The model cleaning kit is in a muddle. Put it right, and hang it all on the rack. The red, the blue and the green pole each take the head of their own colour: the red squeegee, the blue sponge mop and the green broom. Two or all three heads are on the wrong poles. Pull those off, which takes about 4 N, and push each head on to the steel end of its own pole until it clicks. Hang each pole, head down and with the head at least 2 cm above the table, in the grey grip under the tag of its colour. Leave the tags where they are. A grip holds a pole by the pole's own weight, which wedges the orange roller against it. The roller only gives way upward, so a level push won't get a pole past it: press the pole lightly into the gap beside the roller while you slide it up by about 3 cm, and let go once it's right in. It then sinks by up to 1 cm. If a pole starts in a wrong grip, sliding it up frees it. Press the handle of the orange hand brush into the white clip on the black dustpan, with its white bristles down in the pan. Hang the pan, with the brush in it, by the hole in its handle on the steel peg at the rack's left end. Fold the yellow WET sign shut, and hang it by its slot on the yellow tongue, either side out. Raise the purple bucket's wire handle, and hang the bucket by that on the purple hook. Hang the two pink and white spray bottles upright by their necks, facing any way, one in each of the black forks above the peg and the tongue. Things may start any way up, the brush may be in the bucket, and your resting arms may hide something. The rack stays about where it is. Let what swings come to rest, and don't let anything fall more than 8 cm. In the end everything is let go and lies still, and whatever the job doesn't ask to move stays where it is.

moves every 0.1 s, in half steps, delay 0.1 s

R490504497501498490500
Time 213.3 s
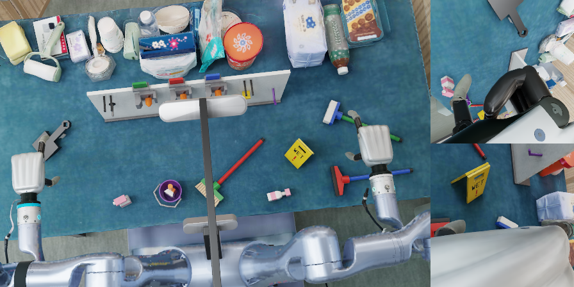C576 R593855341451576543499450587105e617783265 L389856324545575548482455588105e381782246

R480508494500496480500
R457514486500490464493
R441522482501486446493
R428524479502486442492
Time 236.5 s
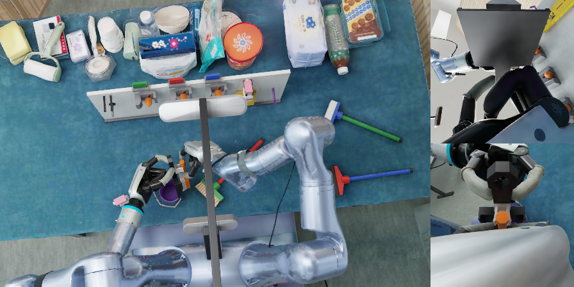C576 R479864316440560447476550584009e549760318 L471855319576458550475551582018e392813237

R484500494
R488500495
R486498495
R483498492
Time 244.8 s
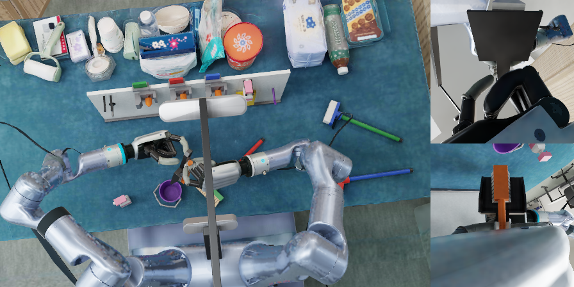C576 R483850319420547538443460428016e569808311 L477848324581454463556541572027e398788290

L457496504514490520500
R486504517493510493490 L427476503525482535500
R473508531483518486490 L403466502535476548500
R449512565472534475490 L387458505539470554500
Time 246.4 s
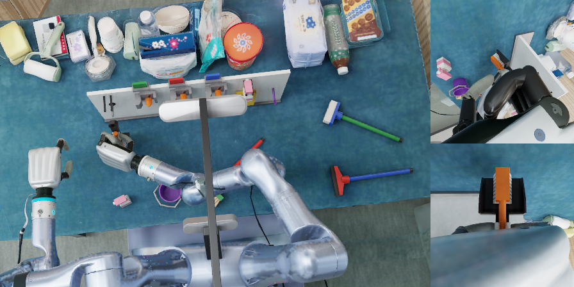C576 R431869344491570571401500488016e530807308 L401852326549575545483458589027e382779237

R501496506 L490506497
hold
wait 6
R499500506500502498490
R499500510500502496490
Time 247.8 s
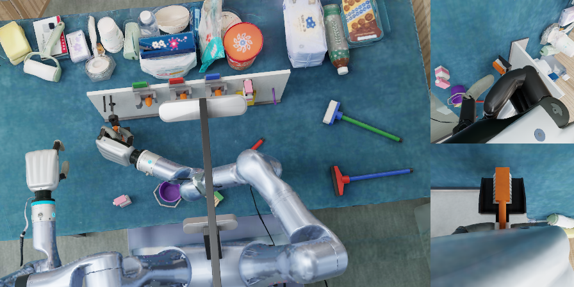C576 R431869348493570571401501490015e528805308 L399853325546575548482455587027e382784235

R495504526
R498506524
R496508516
R496508516
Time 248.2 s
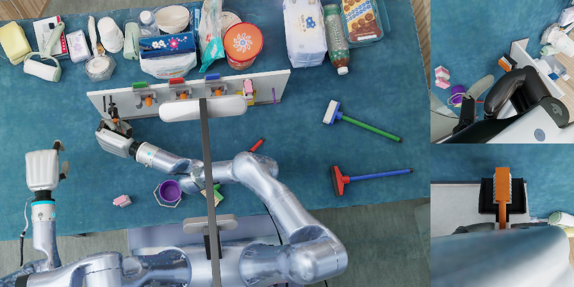C576 R430870354493569572401501490015e526804307 L399853325546575548482455587027e382784235

R497504508
hold
R499502494
R498502496
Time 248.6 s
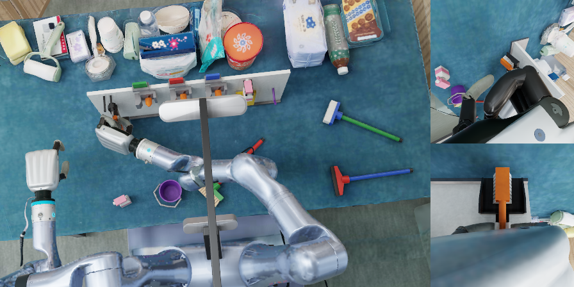C576 R430870356493569572401501490015e525805307 L399853325546575548482455587027e382784235

hold
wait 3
R498502498500500500516
R500502498500500500516
R500500500500500500512
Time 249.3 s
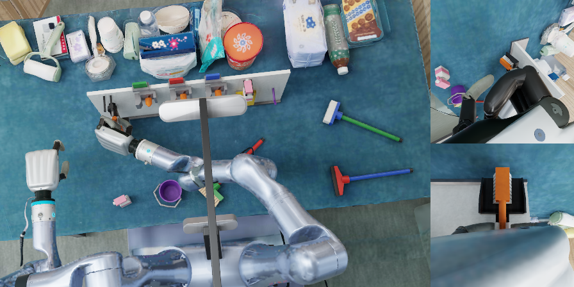C576 R430870355493569572401502489017e525805307 L399853325546575548482455587028e382784235

R500500500500500500505
hold
hold
hold
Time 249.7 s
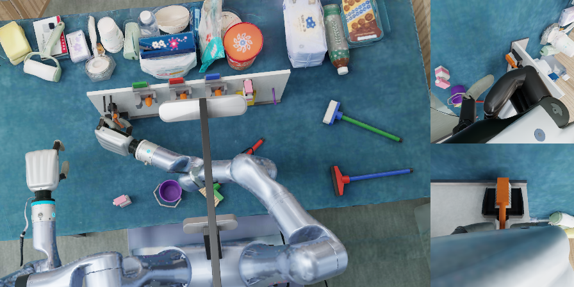C576 R429870355493569572401502489020e525805307 L399853325546575548482455587028e382784235

R501490492500500500508
R502480482500500500508
R503474474498502502506
R505472472
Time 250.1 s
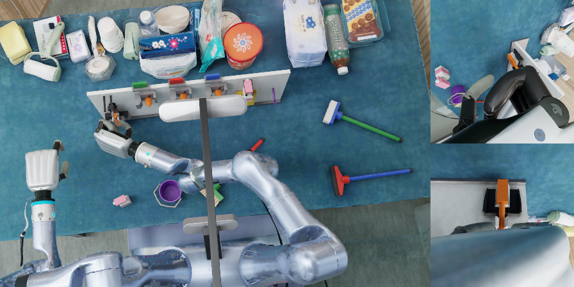C576 R430868352493568573401502489024e526803308 L399853325546575548482455587028e382784235

R519480474491502507500 L518508498494506499500
R532490479487502513500e532488519 L537516494490512499500
R567492471478502524500e570500527 L573528491482524496500
R593488457471502533500 L602540488474534495500
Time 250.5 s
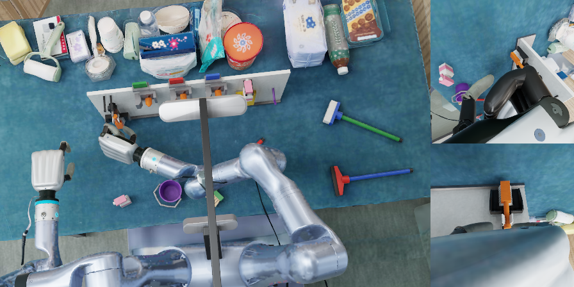C576 R435864346488574567401494490025e533800312 L404856324549577541487460591028e382783237

R607486452468502537500 L618544486470540497496
R610486449468502539500 L620546484470542497500
R612486447466504539500 L620546484470540495500
R612486447466504539500 L618546484470540495500
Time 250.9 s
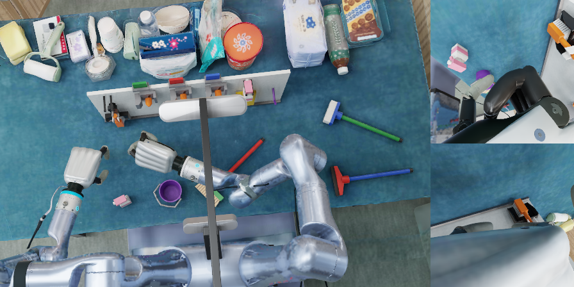C576 R456861335467582547407464496025e556805314 L428866321558581509513480597028e381780248

R612486449468502539500 L622546484470542495500
R612488447468502539500 L624548484468542495500
R612488445466504539500 L620546486470540495500
R612488445466504539500 L616544485472540495500
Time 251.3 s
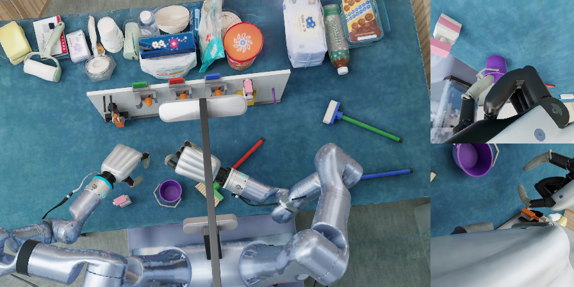C576 R476859325446579528419442509025e575808308 L449875318559578478537498593028e382781263

R608488448468504537500 L587532491480530496495
R604488448470502535500 L559522496488520499495
R576490461479502526500 L526510499494510499500
R551494477486502517500 L510502501
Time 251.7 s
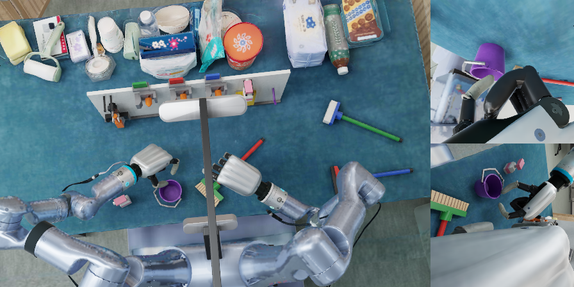C576 R498856314425566510439426527025e588812298 L467882316554571454556511582025e389786278

R523498488493502509500
R506500497
hold
hold
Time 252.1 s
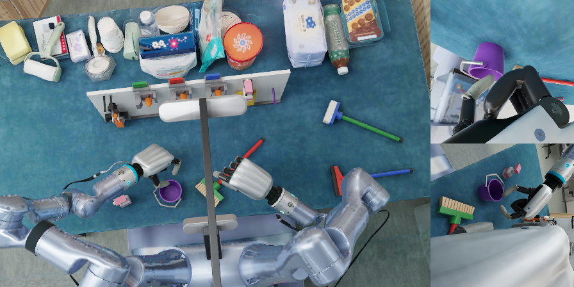C576 R504855311421561508445423532025e591814294 L468882316553570453557511581025e389786279

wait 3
L504500496496516498500
L509502495494532495500
L504512500496554500500
L506512497494568497500
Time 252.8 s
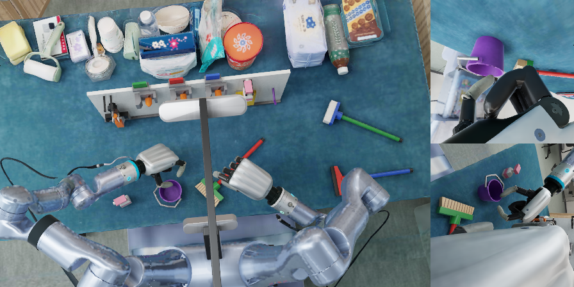C576 R504855311421560508445423533025e591814294 L472882315549565442569512571025e394785286

L509514493496572496500
L511518489494566495500
L510522481496540498500
L509526475502516498500
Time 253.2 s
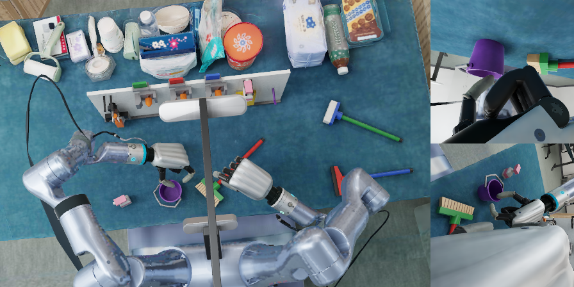C576 R504855311421560508445423533025e591814294 L474884312520560422594512534025e414786304

L503520474500504500493
L502512480498500500493
L501506492500500500484
L500502496500500500486
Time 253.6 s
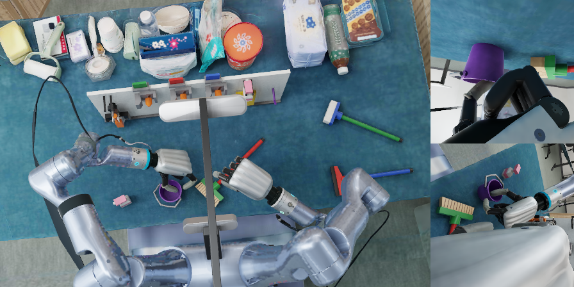C576 R504855311421560508445423533025e591814294 L475888308517560422595511529009e416789304

hold
hold
hold
R510498505510500497500 L500490500
R517496510521502492500 L500482500
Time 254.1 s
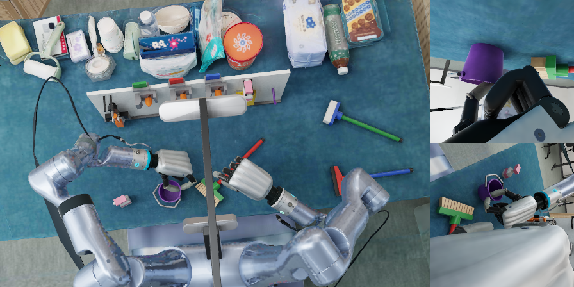C576 R504855311421560508445423531025e591814294 L475887308517560422595511529002e415788304

R534494521542506486496 L513466507496488496500
R545490529558508482500 L525454513493478493500
R551488531562508482500 L546452519487462487500
R551488531562508482500 L564456524482448482500
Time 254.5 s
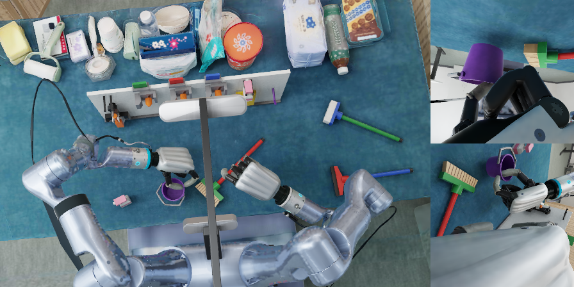C576 R511853315429562533437423508025e593813292 L480881310528556422591509540002e412785303

R538490524548506487500 L574458523480440480500
R524492517529504491500 L576458524480438480500
R511496509515502495500 L571452535484444482500
R504500504 L567446549489450485500
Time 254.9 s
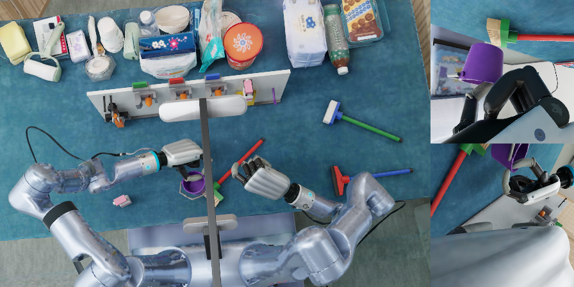C576 R518852319435555552430429489025e594814291 L492874316562544435571505570002e404787296

Re507502489 L558440564497456488500
Re509500489 L551438569499462490500
L536452558503472494500
L524468537504484498500
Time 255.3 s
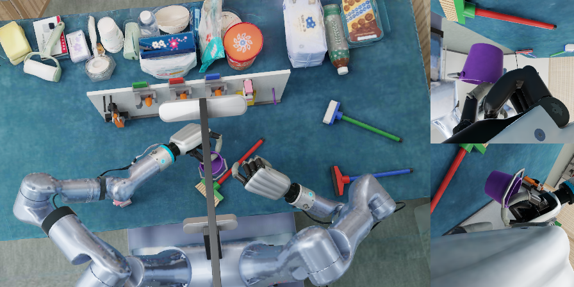C576 R518852319435554554430429488025e595814290 L503863331583538460542503591002e401794293

L511488513500494498500
L504494504
L500500500
hold
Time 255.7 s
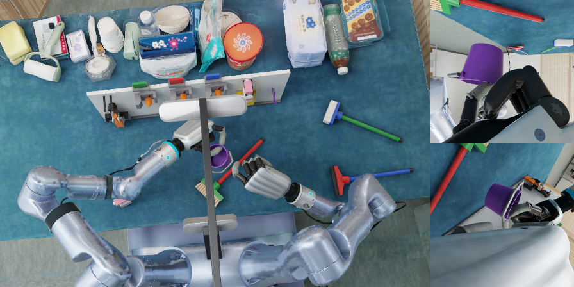C576 R518852320436554554430430487025e595814290 L505860334585538464538502592002e404792296

hold
hold
R491508507502498500500
R480516514504496500500
R470520521506498503500
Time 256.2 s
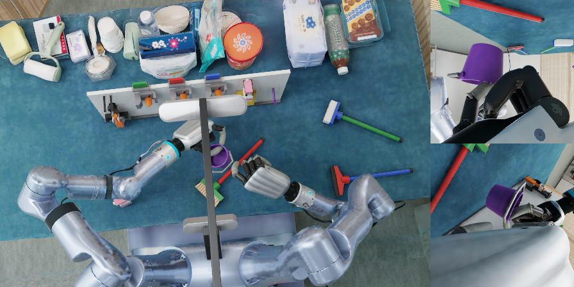C576 R518853321435555553430430486025e594815290 L505860334585538464538502592002e404792296

R465522525506498503500
R472516519502498500494
R480508514502500500494
R489504507500500502481
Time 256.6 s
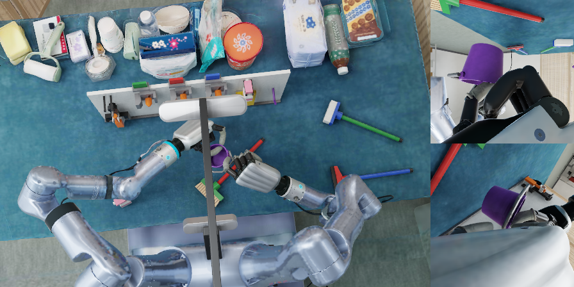C576 R513857325434553554430430484024e588820290 L505860334585538464538502592002e404792296

R494502501500500502484
hold
hold
hold
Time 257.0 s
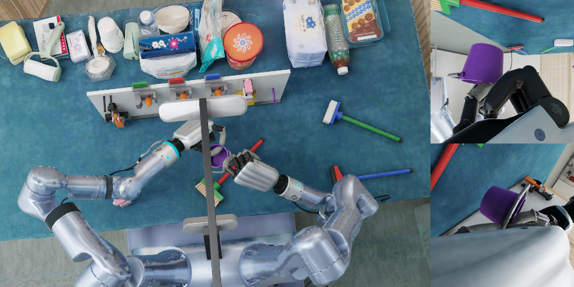C576 R511858325434552554431430483004e588819291 L505860334585538464538502592002e404792296

R498496500479506494500
R496492500459512486500
R496490500442514480500
R496490500434516477500
R496490502432518477500e538384526
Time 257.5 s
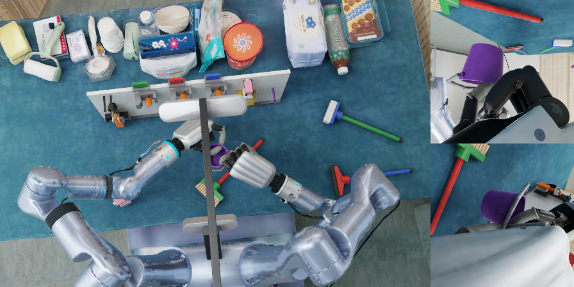C576 R511856326445574539423437513004e596805295 L505860334586538465538501593002e404792296

R496490504430520477500e520384526
R495490506430520477500
R495492506430518477500
R495494508432518477500
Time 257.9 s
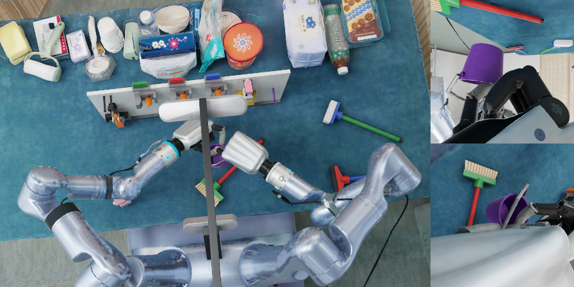C576 R510854327462593502420466550004e597780302 L505860334585538464538502593002e404792296

R497494510432518475500
R497494510440516478500
R499496510452512479500 L502496502
R499498506475506487500
